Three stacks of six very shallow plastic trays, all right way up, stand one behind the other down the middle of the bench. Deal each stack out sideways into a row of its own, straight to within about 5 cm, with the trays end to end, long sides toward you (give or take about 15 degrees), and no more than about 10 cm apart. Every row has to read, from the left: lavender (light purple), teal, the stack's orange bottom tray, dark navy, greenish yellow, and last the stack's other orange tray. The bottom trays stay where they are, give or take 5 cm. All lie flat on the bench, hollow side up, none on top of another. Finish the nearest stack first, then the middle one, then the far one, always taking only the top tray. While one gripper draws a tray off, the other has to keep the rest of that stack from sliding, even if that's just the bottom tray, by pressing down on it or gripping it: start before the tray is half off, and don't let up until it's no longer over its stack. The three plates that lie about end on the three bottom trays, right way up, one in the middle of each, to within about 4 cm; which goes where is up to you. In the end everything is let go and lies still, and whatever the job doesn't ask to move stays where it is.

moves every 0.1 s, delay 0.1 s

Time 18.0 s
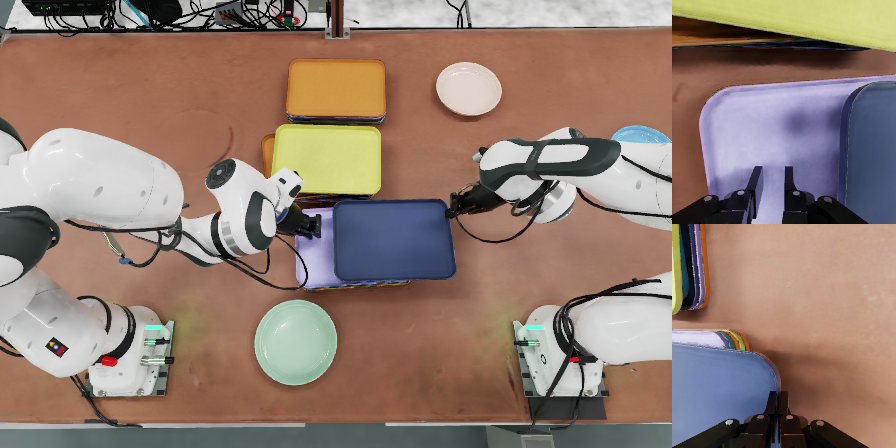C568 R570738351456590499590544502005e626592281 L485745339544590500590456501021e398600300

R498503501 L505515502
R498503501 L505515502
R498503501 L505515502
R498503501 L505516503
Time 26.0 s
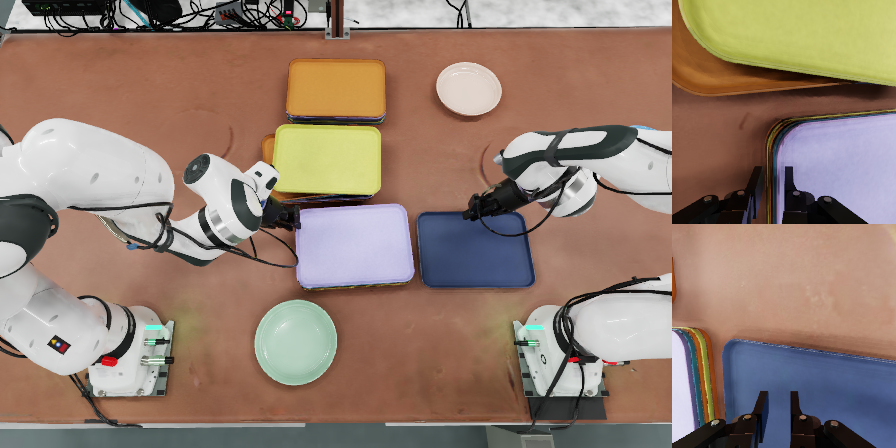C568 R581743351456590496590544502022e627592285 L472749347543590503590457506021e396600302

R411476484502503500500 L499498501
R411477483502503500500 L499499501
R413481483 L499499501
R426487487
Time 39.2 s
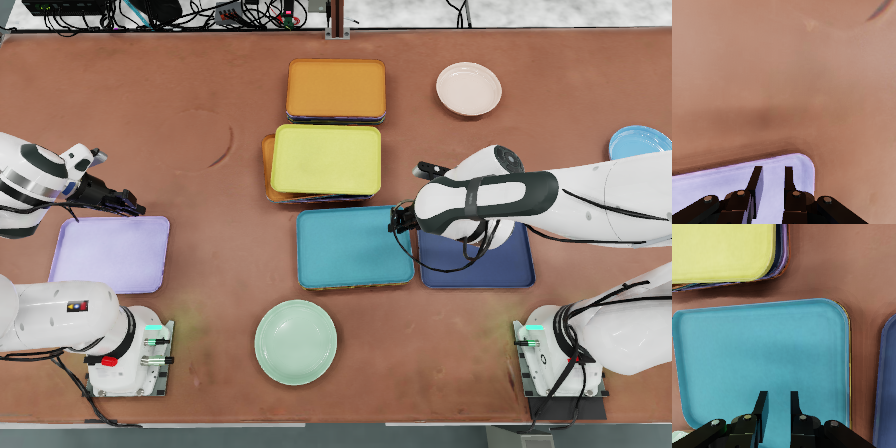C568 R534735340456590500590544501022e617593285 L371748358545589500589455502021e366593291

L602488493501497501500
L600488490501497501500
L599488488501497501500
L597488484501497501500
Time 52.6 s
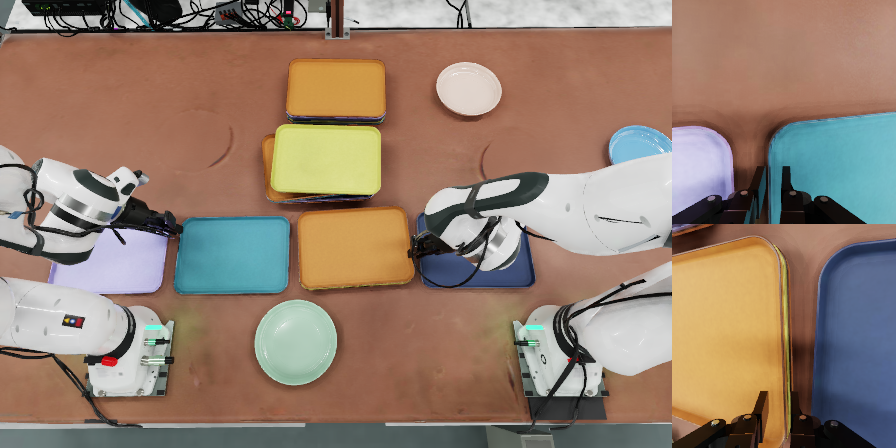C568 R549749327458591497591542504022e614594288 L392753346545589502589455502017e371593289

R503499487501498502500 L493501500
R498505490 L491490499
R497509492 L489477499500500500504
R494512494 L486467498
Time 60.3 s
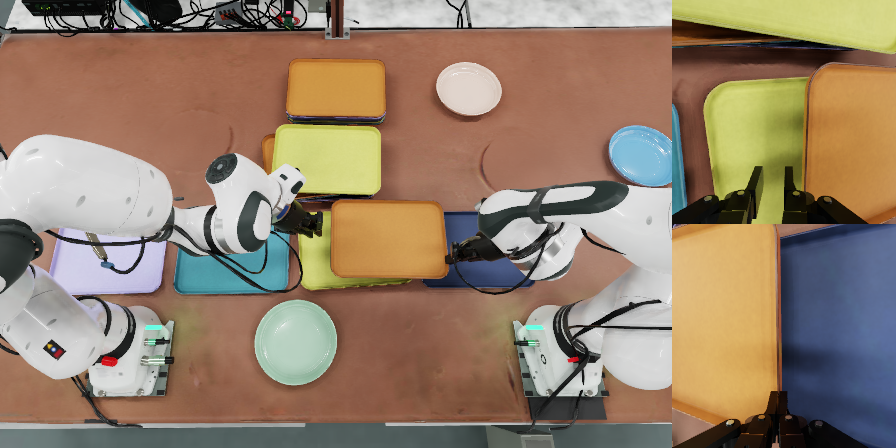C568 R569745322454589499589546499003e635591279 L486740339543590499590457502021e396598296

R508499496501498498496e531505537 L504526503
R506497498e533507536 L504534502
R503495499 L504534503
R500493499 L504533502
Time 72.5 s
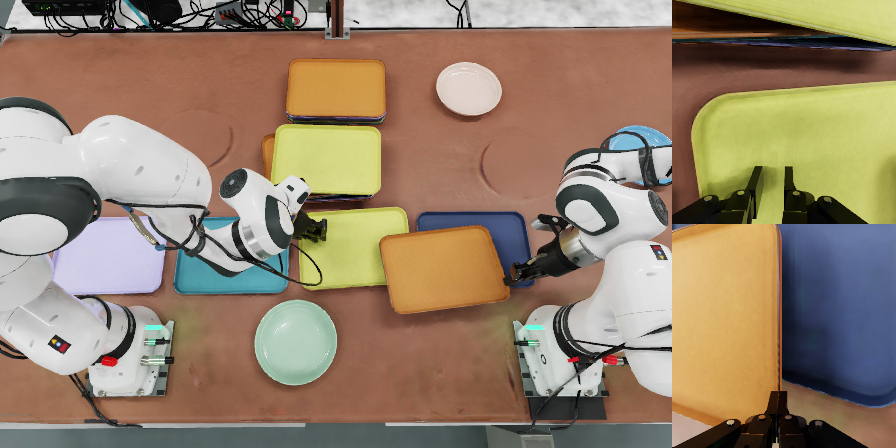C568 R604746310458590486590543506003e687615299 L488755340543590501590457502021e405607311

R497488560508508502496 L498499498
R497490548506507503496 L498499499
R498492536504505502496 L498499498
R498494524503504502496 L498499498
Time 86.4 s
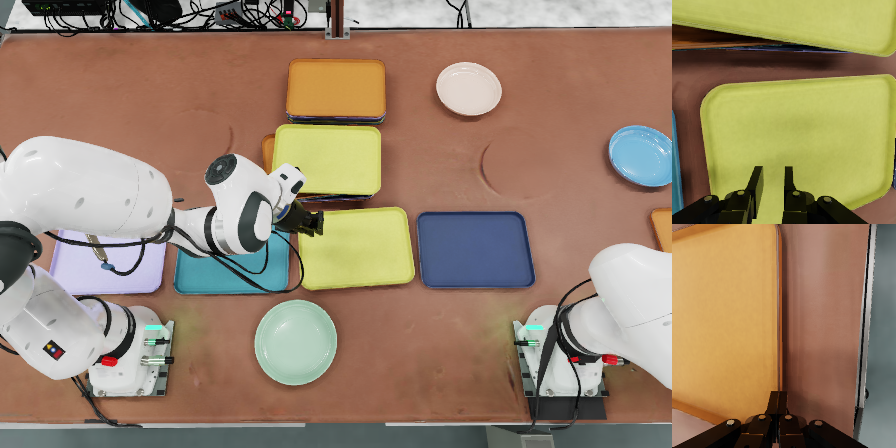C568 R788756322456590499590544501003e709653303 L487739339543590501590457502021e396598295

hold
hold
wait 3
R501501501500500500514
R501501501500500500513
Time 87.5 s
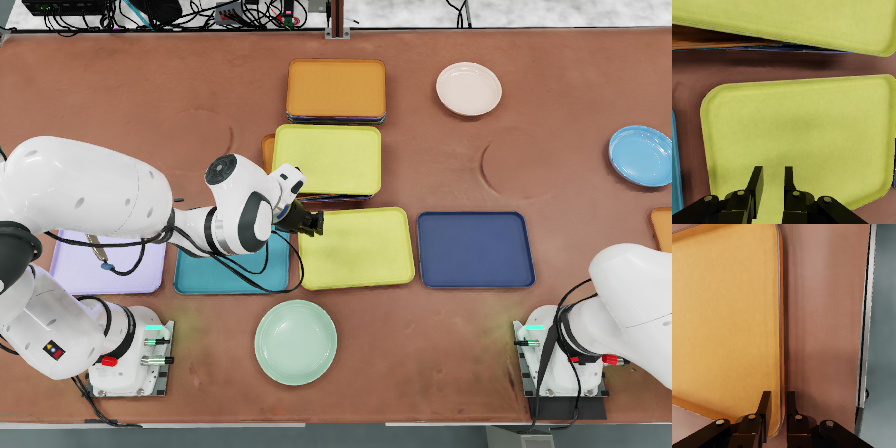C568 R789755322456590499590544501016e708653303 L487739339543590501590457502021e396598295

R510483500
R514473500
R511472502500500500505
R508476503501500500505
R487481512501500501505
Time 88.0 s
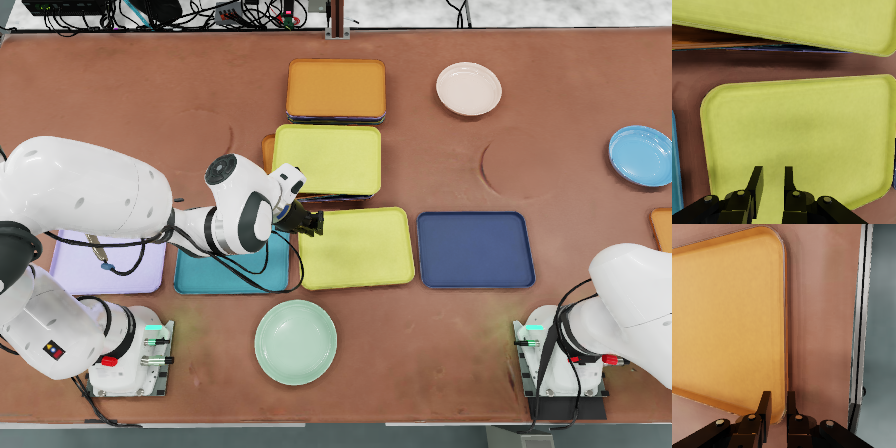C568 R791747324457590499590543501021e708651304 L487739339543590501590457502021e396598295

R467482520
R441476533
R422471542
R407467545
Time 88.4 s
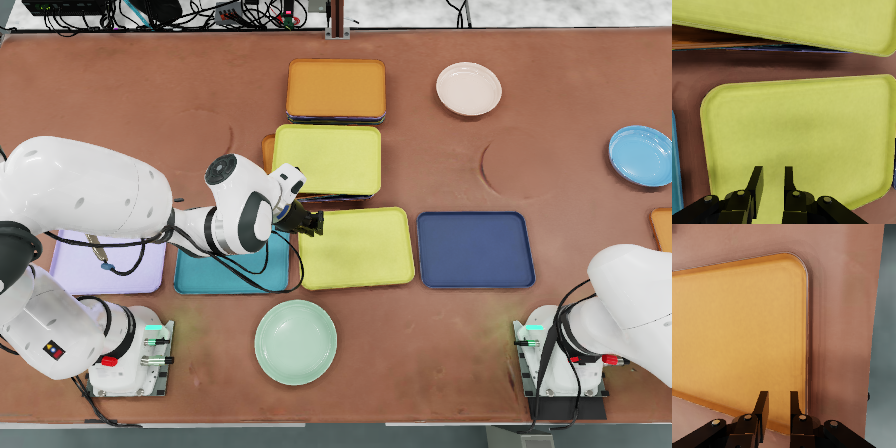C568 R784743330456590500590544501021e704643306 L487739339543590501590457502021e396598295

R399466542500499500500
R397470536
R399473531
R403478526
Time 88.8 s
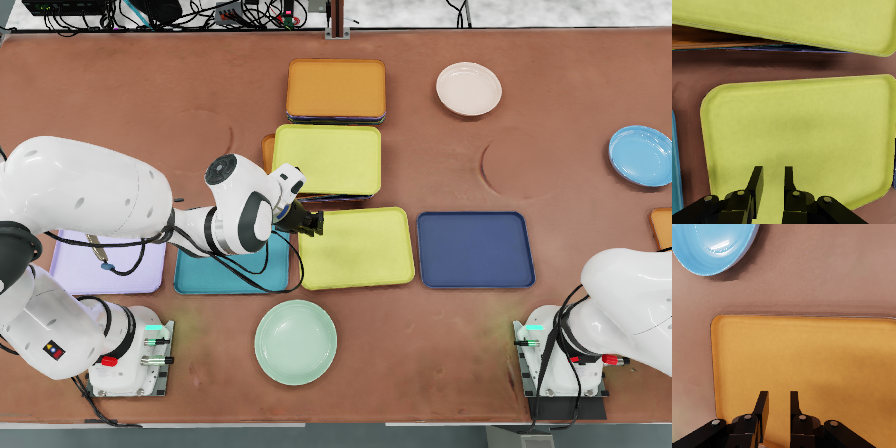C568 R757733347456590499590544502021e686621312 L487739339543590501590457502021e396598295

R406480524
R408482523
R409483524
R410485523501499498500
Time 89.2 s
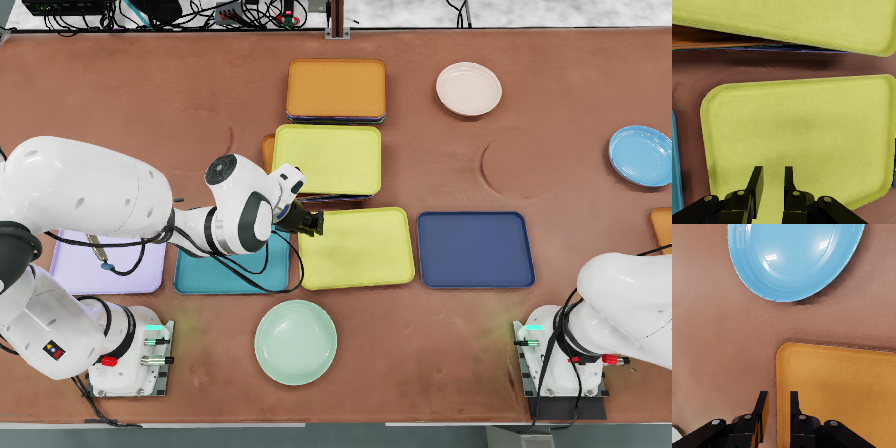C568 R729728356455589498589545502021e669606308 L487739339543590501590457502021e396598295

R411486522
R413488520501499498500
R414489518502499497500
R414491516502500497500
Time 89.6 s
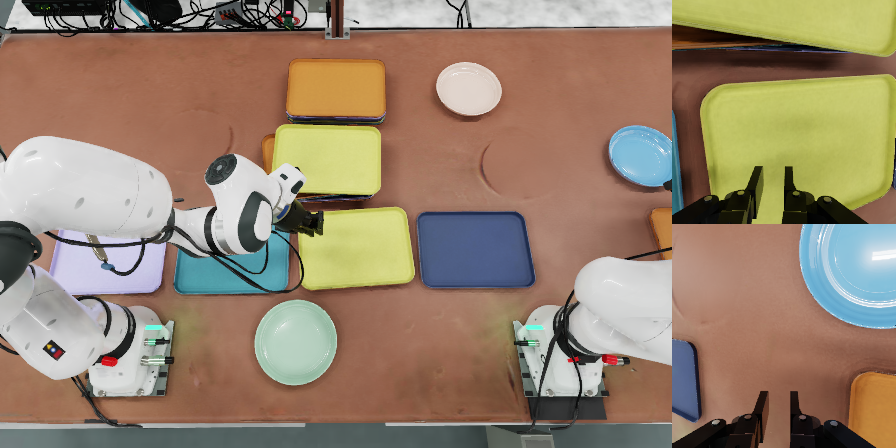C568 R700724363454589497589546503021e655598301 L487739339543590501590457502021e396598295

R414492514502500497500
R414494512502500497500
R415496511503500497500
R415498509503500497500
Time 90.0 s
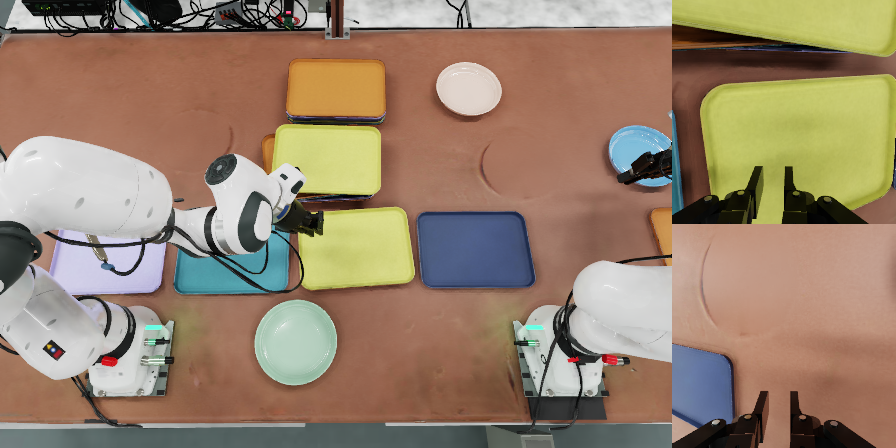C568 R672724368454589496589546503021e645594293 L487739339543590501590457502021e396598295

R415500507503500497500
R415502504502500497500
R415503503502500497500
R415505501503500498500
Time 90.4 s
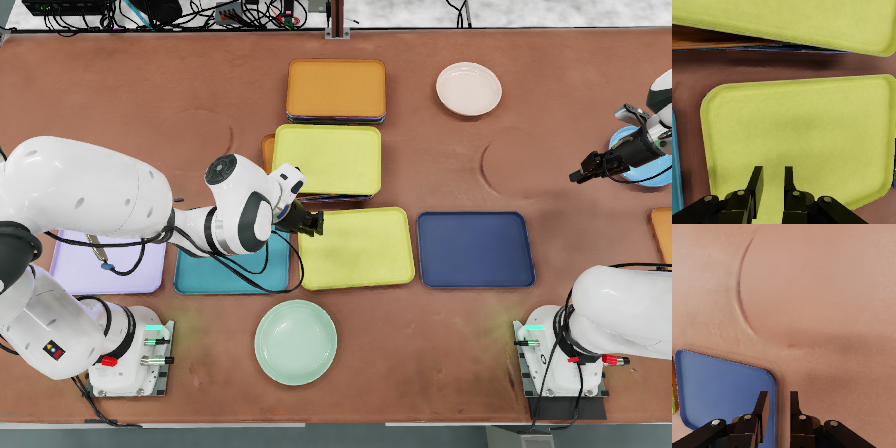C568 R640726369455589495589546503021e636592286 L487739339543590501590457502021e396598295

R414507500503499498500
R414509497503499498500
R413511496503499497500
R412513494503499497500
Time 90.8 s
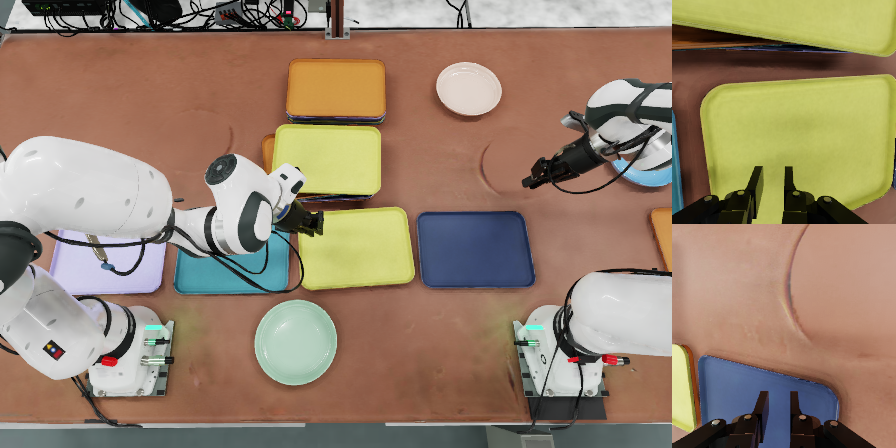C568 R613731367455589495589546504021e630591282 L487739339543590501590457502021e396598295

R411515492503499498500
R409518490503499498500
R408521489
R406527487
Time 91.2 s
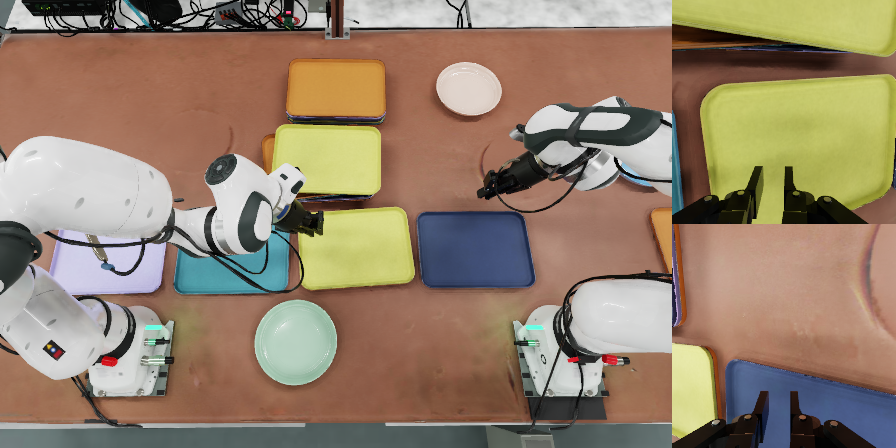C568 R589735362456590497590544505021e626592282 L487739339543590501590457502021e396598295

R403532485
R409532487
R414530491499498502500
R433524499498499503500
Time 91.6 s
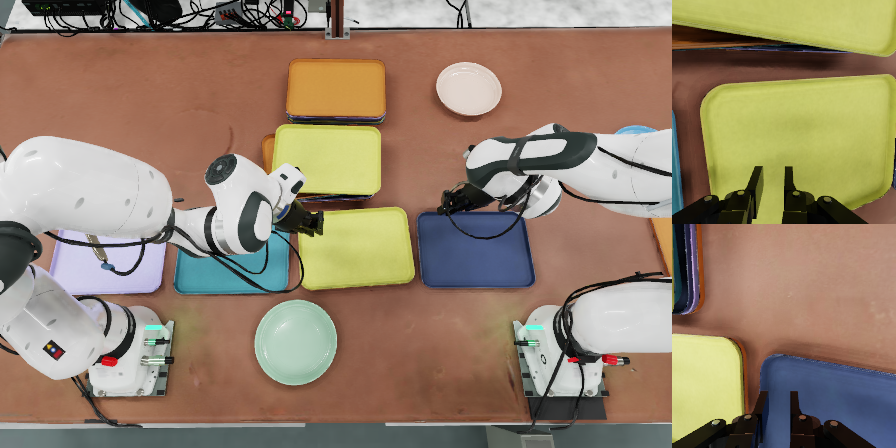C568 R563744352459591498591541507021e621593290 L487739339543590501590457502021e396598295

R449518506498499504500
R463515511499500504500
R470514513500500504500
R472515511501499503500
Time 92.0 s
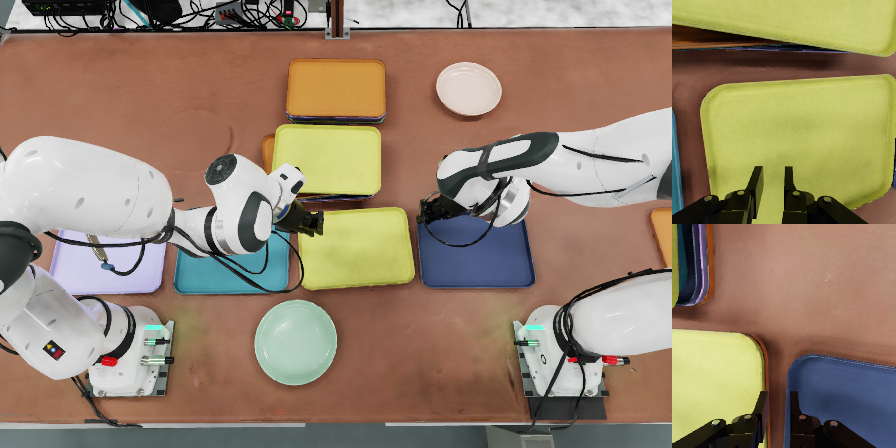C568 R555749351459591497591541505021e617596299 L487739339543590501590457502021e396598295

R471517509501499503500
R471516509501498503500
R472514509501498503500
R475510510500498503500
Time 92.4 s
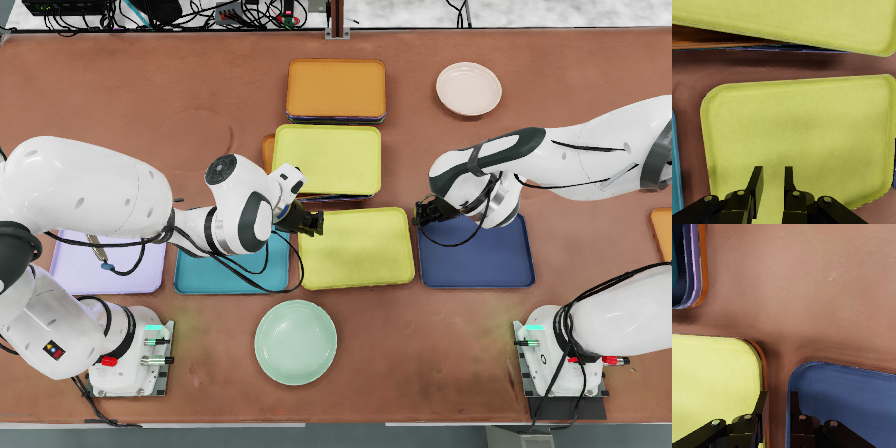C568 R552754351459591497591541505021e616598306 L487739339543590501590457502021e396598295

R477506510501498503500
R479502510501498503500
R480500510501498503500
R481499510501498503500
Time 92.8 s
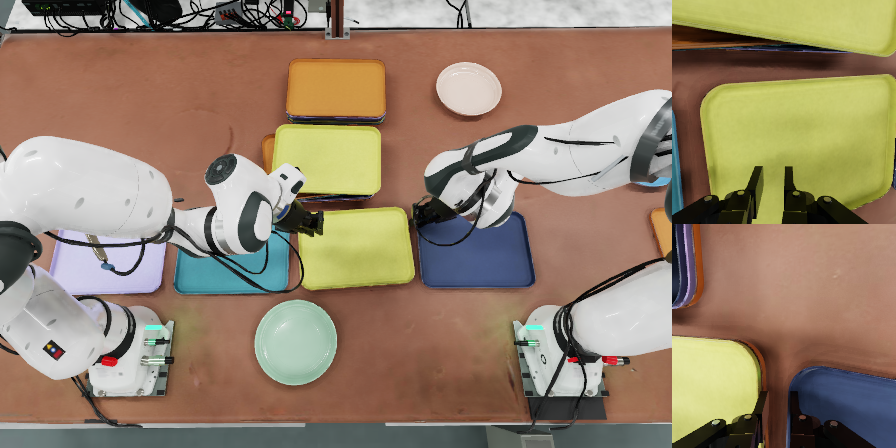C568 R551755351459591496591541505021e615600309 L487739339543590501590457502021e396598295

R481499510501498503500
R483500508501499503500
R487501505
R493503502
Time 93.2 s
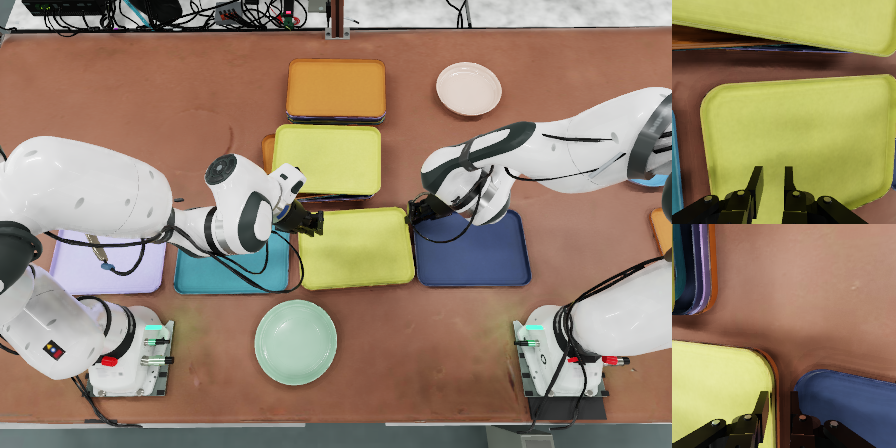C568 R547754353457590497590543506021e615600310 L487739339543590501590457502021e396598295

R497503500
R499504500
R499504500
R499505499
R498506499
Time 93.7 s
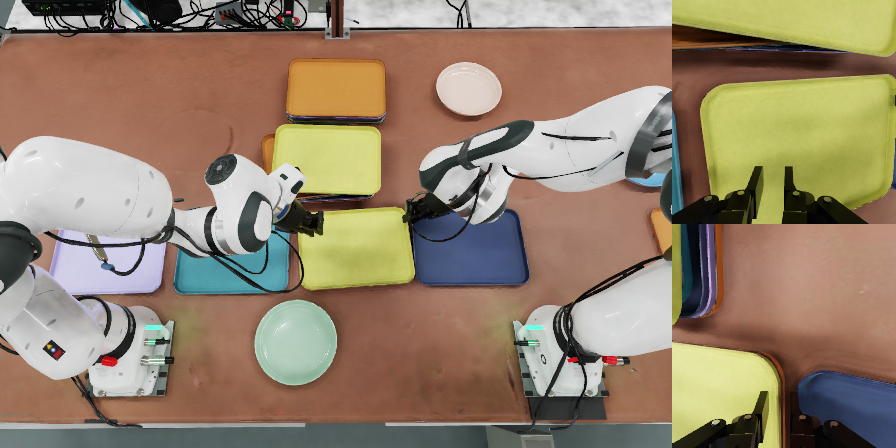C568 R547754354456590497590544506021e614601311 L487739339543590501590457502021e396598295

R497506499
R497507499
R497507499
R498507499
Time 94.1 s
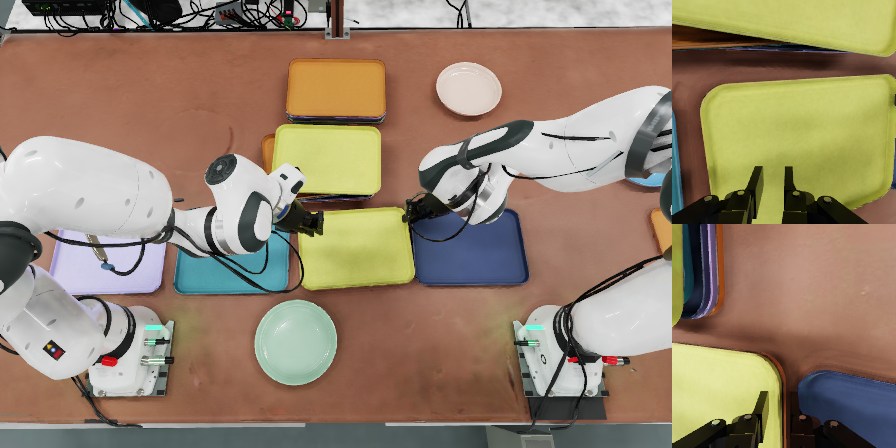C568 R546754354456590498590544506021e614601311 L487739339543590501590457502021e396598295

R498507499
R499507498
R499507498
R499507498
R499507498
R499507498
R499508498499499500500
R498509498
R498510498498499500500
R498511498
R498511498
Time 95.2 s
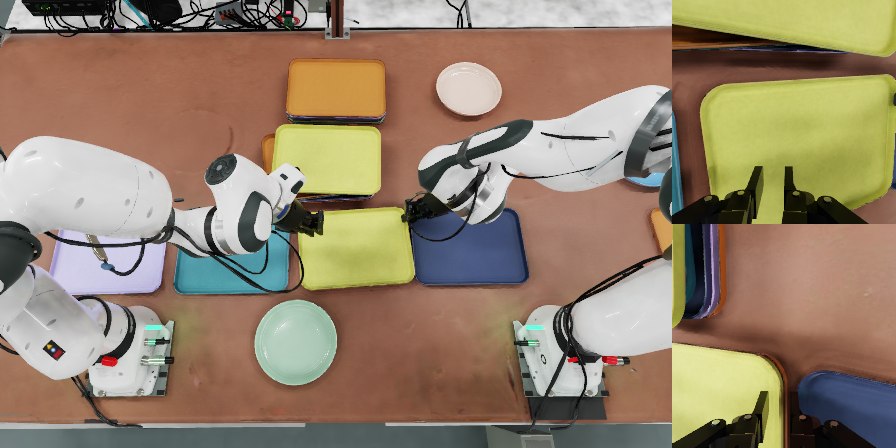C568 R546754354456590498589544507021e614601311 L487739339543590501590457502021e396598295

R499511498
R499511497
R500511497
R500511497
R500511497
R500511497
R500511497
R500512497497499499500
R500512497497499499500
R500513497497499499500
R500514497496499499500
R500514497496499499500
R500514497496499499500
R501514497496499499500
R501514497496499499500
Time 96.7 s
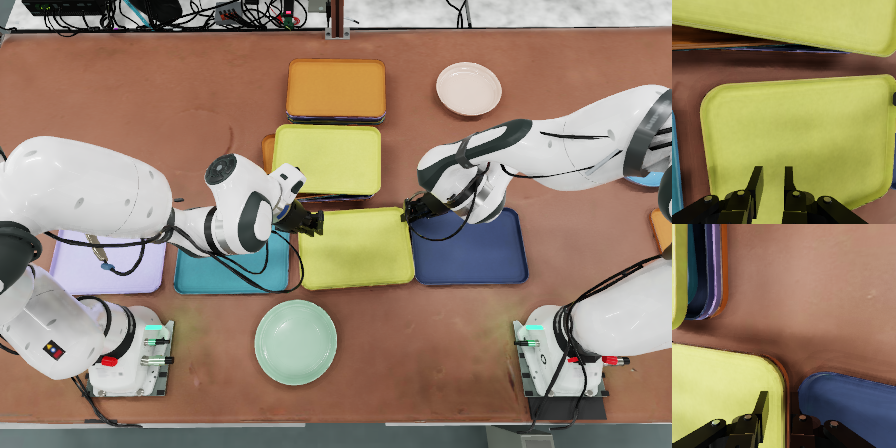C568 R546754354456590498589544507021e614601311 L487739339543590501590457502021e396598295

R501514497496499499500
R501514496496499499500
R501514496496500499500
R501514496496500499500
R501515496496500499500
R501516496495500499500
R501517496495500499500
R501517496494501498500
R501517496495500498500
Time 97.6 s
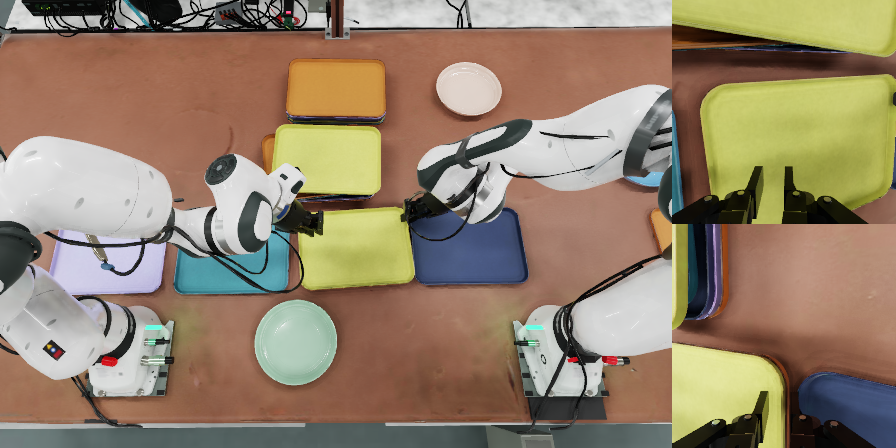C568 R546754354456590498590544507021e614601311 L486739339543590501590457502021e396598295

R502517496495500499500
R502517496495500499500
R502517496495500499500
R502517496495500499500
R502517496495500499500
R502517496495500499500
R502517496495500499500
R502518496495500499500
R502519496495500499500
R502520496495500499500
R502521496494500499500
R502521496494500499500
R502521496494500499500
R502521496495500499500
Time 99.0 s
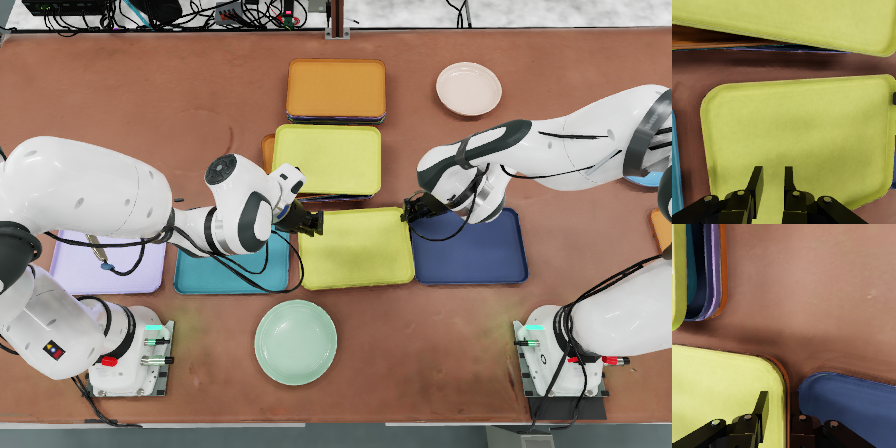C568 R545754354456590497590544507021e614601312 L486739339543590501590457502021e396598295

R502521496495500499500
R502521496495500499500
R502521496495500499500
R502521496495500499500
R502521496495500499500
R502521496494499499500
R503522496494499499500
R503523496494499499500
R503524496494500499500
R503524496494500499500
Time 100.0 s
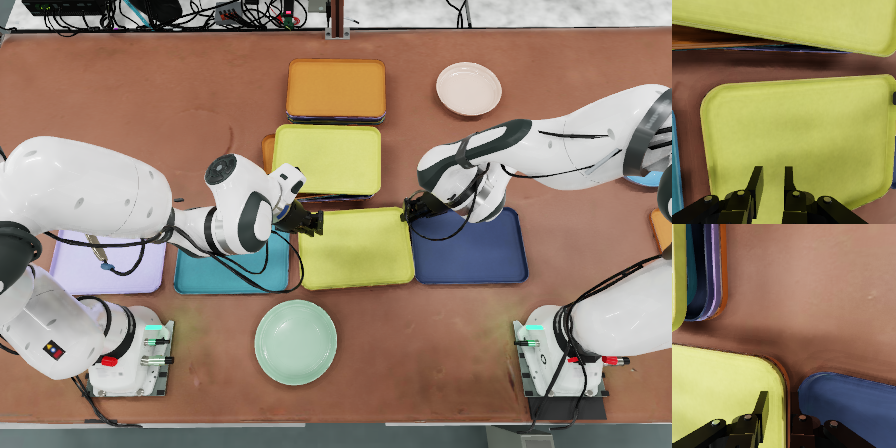C568 R545754354456590497590544507021e614601312 L486739339543590501590457502021e396598295

R503524496494500499500
R503524496494500499500
R503524496494500499500
R503524496495500499500
R503524496495500499500
R503524496495500499500
R503524496495500499500
R503523496495500499500
R503522496495500499500
R503518496496500499500
R502514496497500499500
R502510496498500499489
R502505497499500499489
R502505497500500499490
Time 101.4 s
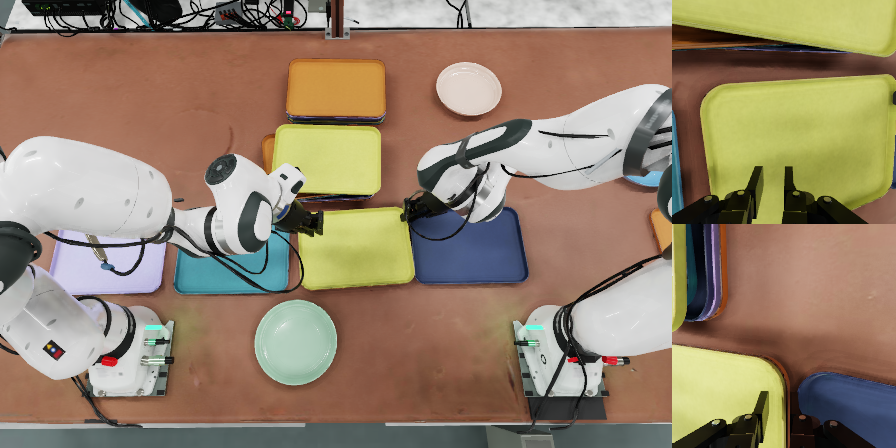C568 R546755354456590497590544506011e614601312 L486739339543590501590457502021e396598295

R501502498
R502501498
R502500498
R502500498
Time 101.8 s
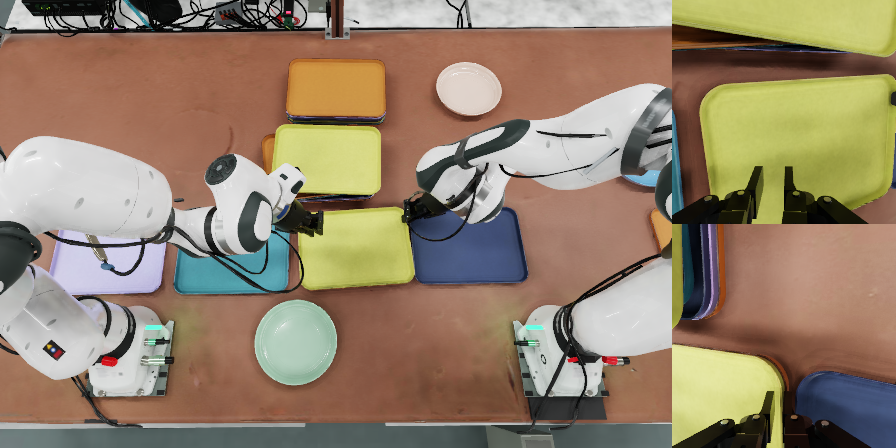C568 R545755354456590497590544506011e614601312 L486739339543590501590457502021e396598295

R502500498
R502500498
R502500498
R502500498
R502500498
R502500498
R502500498
R502500498
R502500498
R502500498
R502500498
R502500498
R502500498
R502500498
R502500498
R503500499
R503500499
R503500499
R503500499500500500489
R503500499500500500489
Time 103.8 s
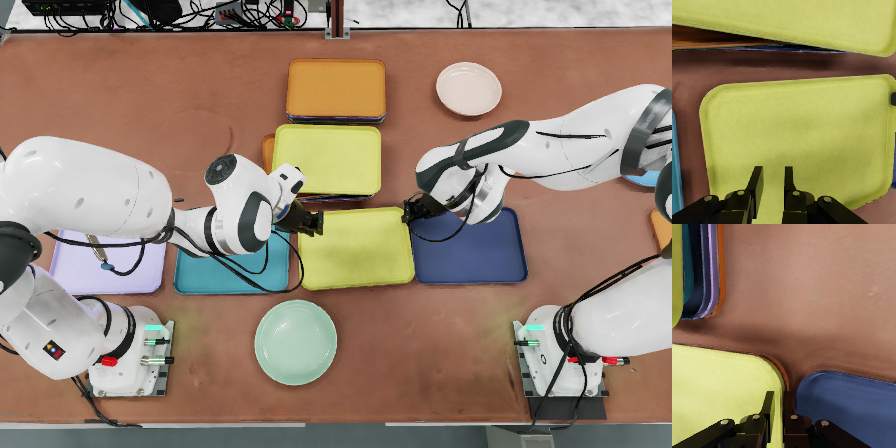C568 R545755354457590497590544506010e614601312 L486739339543590501590457502021e396598295

R502500499500500500489
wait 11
R500496501
R500493501
R500484501
R500475501
R500472501
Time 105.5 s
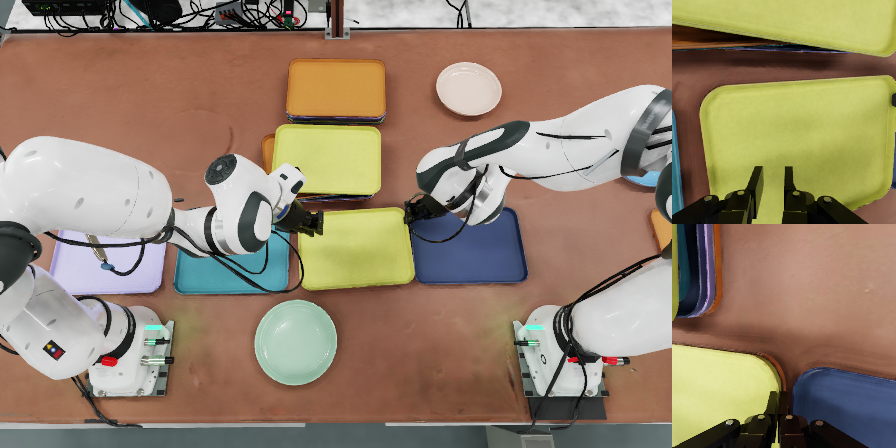C568 R546755353457590497590543506004e614601312 L486739339543590501590457502021e396598295

R499470502
R506474502
R514479502500501502496
R532483502499503502496
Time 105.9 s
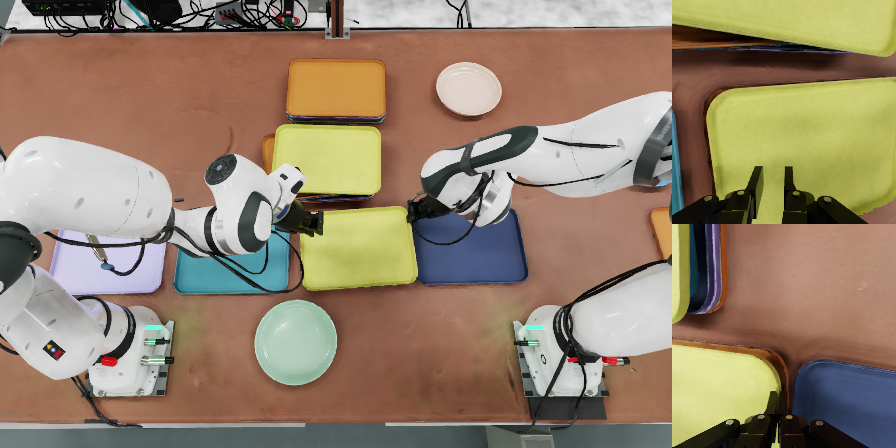C568 R549752352458591498591542507004e616598306 L487739339543590501590457502021e396598295

R546485502499504502496
R552484504500505503496 L500503501
R552482505500504504496 L500507501
R535481506501503504496 L499518501
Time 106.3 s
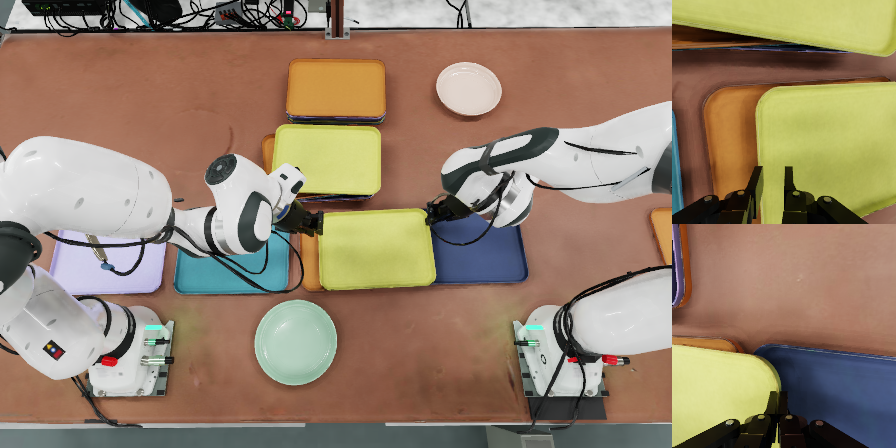C568 R562752351460592498591540503004e618596301 L486739339543590501590457502021e396598295

R520481506501502504496 L500528502
R504482506501501504496 L501540503
R495484506501500505496 L503549506
R492485507501500505496 L506547507
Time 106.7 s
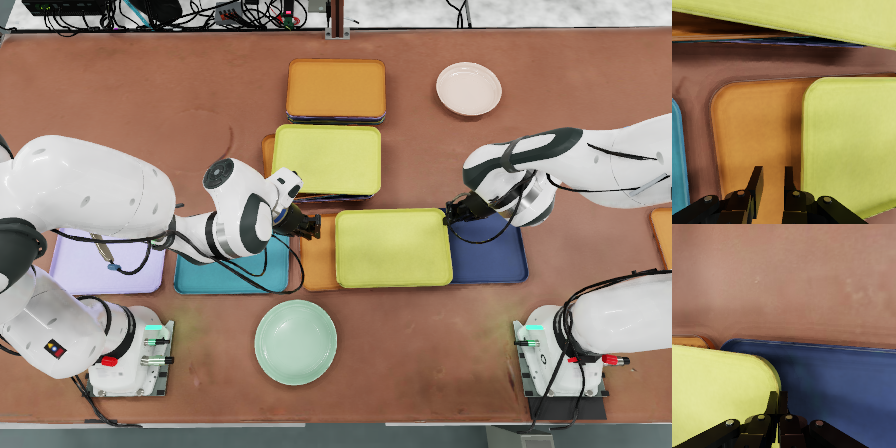C568 R572751351460592499592540501004e620594296 L484744337543590500590457501021e398600299

R492486507501500505496 L509542509501499499500
R492486508501500504496 L510533509
R492486508501500504496 L510524508
R493486508501500504496 L508519507
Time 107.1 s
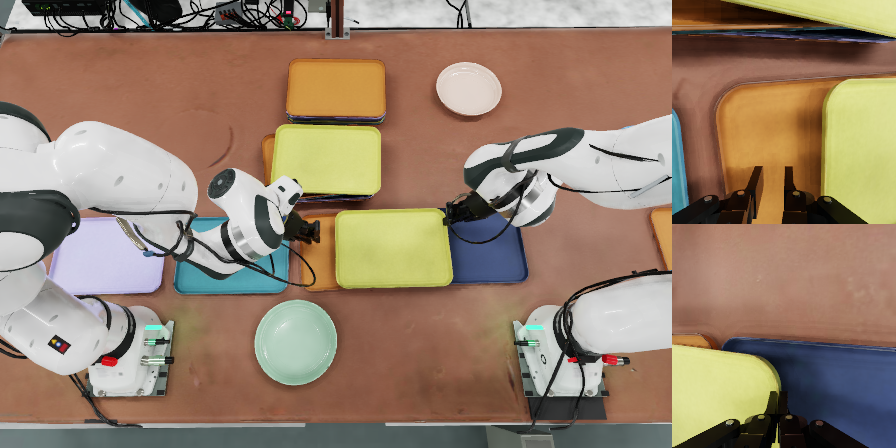C568 R571750351459591499591541501004e621594295 L485752338544590500590456500021e402604306

R495489508501501503496 L506515505
R497493506 L504514504
R498498503 L504514503
L503515503
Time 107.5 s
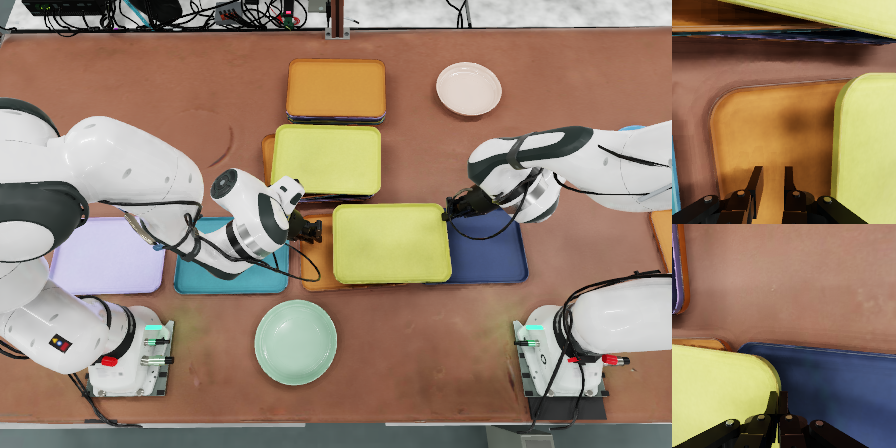C568 R570747353456590500590544502004e621593292 L485753339545589500589455500021e403605309

R499503499 L503516504
R499503499 L503517504
R499503499 L503517504
R499503499 L503517504
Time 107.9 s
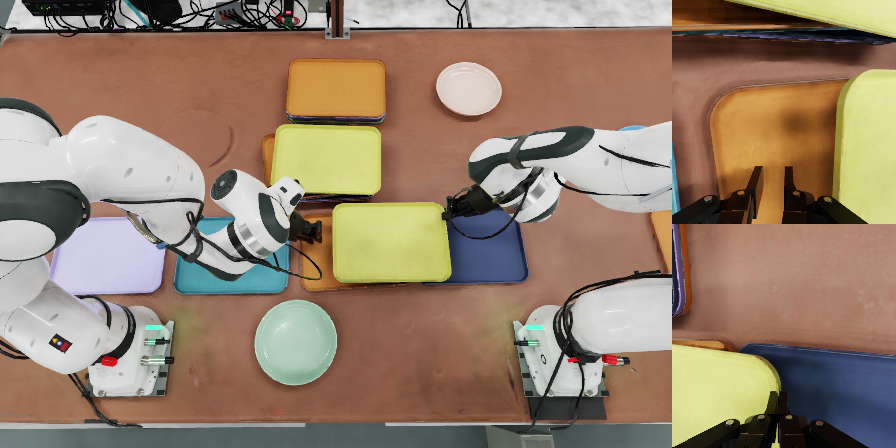C568 R570747353456590500590544501004e621593292 L485753339545589500589455500021e403606309

R499503499 L503517504
R499503499 L503517504
R499503499 L502516504
R499503499 L502516503
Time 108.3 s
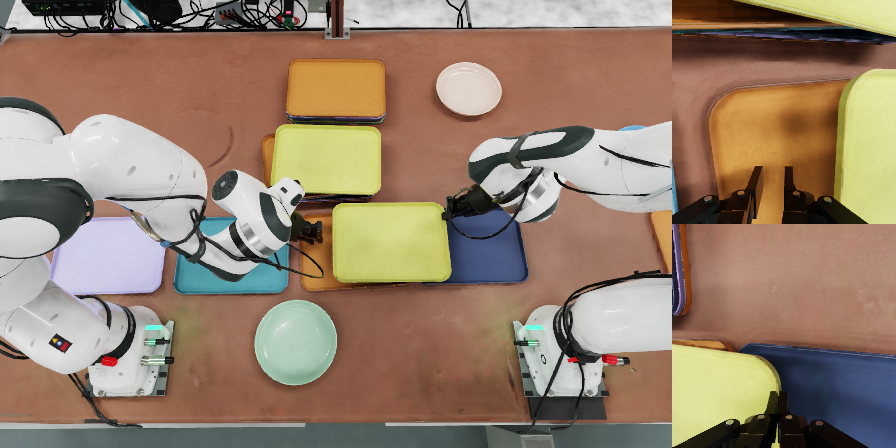C568 R570747353456590501590544501004e621593292 L486754339545589500589455500021e404606310

R499503499 L502515503
R499503500 L502515503
R499502500 L502514502
L501513499
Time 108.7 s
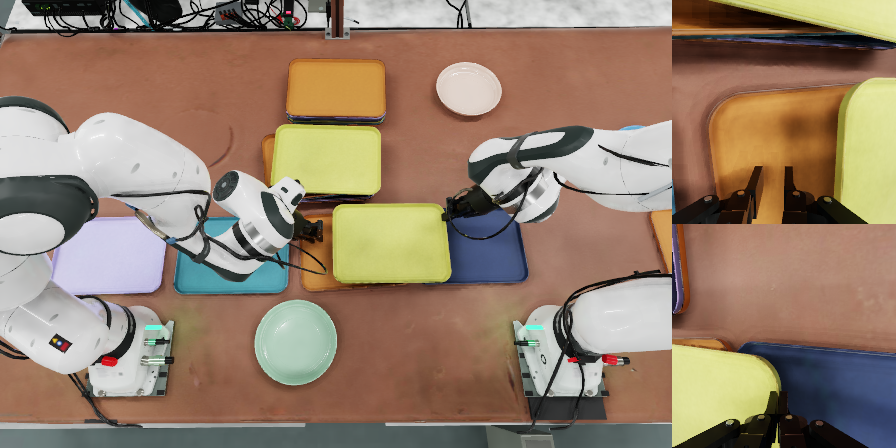C568 R570747352456590500590544501004e621593292 L486755340545589502589455501021e404607311

R499500502 L500510498
R499500503 L499505498
R500500500 L500500500500500500500
R500500500
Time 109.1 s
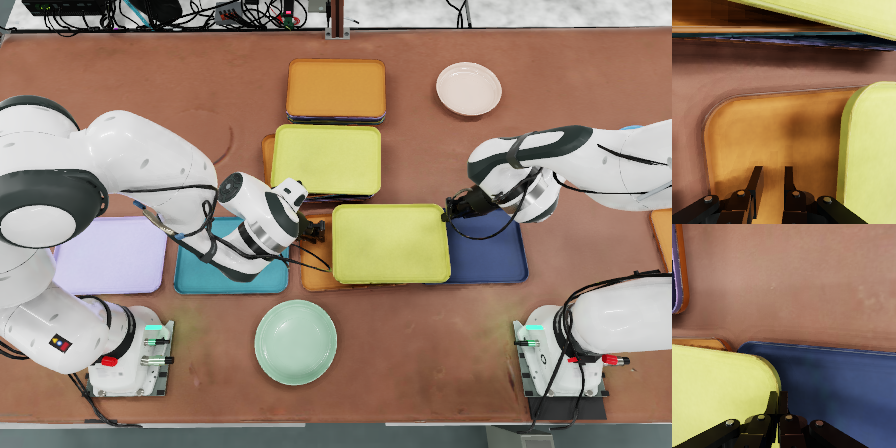C568 R569748352456590500590544501004e621594293 L487757340545589502589455502021e406609314

hold
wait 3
R501494500
R501488500
R505478501
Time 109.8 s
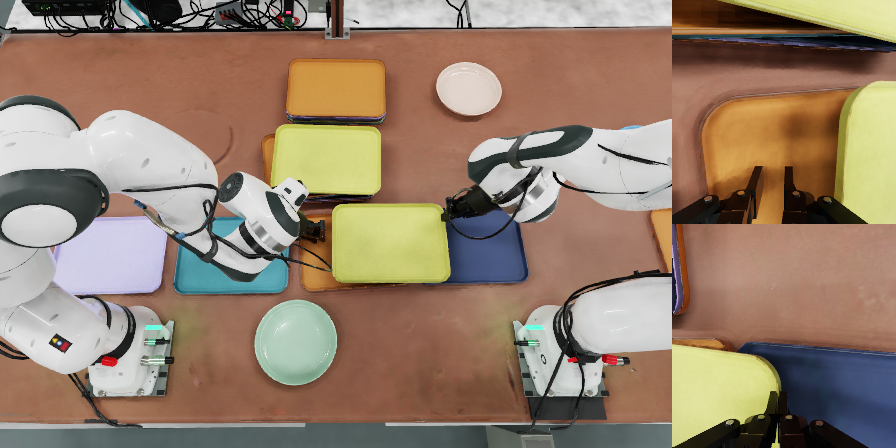C568 R569747352456590500590544500004e621593292 L487757340545589502589455502021e406609314

R510468502
R531464508
R552464513
R580467516
